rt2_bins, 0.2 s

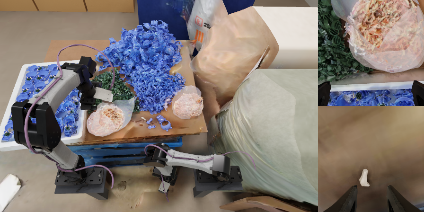R 74 -111 39, 8 -1 -100, 42 91 2, 31. L 314 260 612, 15 -2 -99, -99 8 -15, 88. Camera -192 -11 1335, 55 -3 -83, -2 -100 3

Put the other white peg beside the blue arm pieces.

0 128 128 123 128 128 128 164 128 128 128 128 128 128 1
